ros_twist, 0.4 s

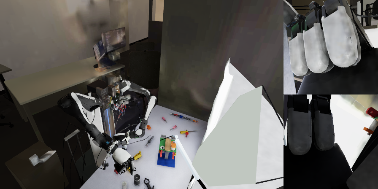R 379 -351 192, 24 31 -92, -97 10 -22, 89, tips 29 131 76, 32 16 84, 22 77 10, 38 76 -3, 52 74 -17. L 155 -173 16, 10 -52 -85, -98 -17 0, 31, tips 32 -97 74, 33 -40 77, 21 -71 12, 36 -70 -1, 51 -70 -13. Camera 782 -809 1092, -45 72 -53, 85 53 0

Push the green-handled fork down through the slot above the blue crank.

right_twist: {linear: {x: 0.000, y: 0.000, z: 0.000}, angular: {x: 0.00, y: 0.00, z: 0.00}}
right_gripper: {position: 0.094}
right_thumb: {thumb_x: 0.000, thumb_y: 0.000, thumb_z: 0.000}
right_index: {index_x: 0.000, index_y: 0.000, index_z: 0.000}
right_middle: {middle_x: 0.000, middle_y: 0.000, middle_z: 0.000}
right_ring: {ring_x: 0.000, ring_y: 0.000, ring_z: 0.000}
right_little: {little_x: 0.000, little_y: 0.000, little_z: 0.000}
left_twist: {linear: {x: -0.001, y: -0.004, z: -0.017}, angular: {x: 0.00, y: 0.01, z: -0.01}}
left_gripper: {position: 0.032}
left_thumb: {thumb_x: 0.000, thumb_y: 0.000, thumb_z: 0.000}
left_index: {index_x: 0.000, index_y: 0.000, index_z: 0.000}
left_middle: {middle_x: 0.000, middle_y: 0.000, middle_z: 0.000}
left_ring: {ring_x: 0.000, ring_y: 0.000, ring_z: 0.000}
left_little: {little_x: 0.000, little_y: 0.000, little_z: 0.000}
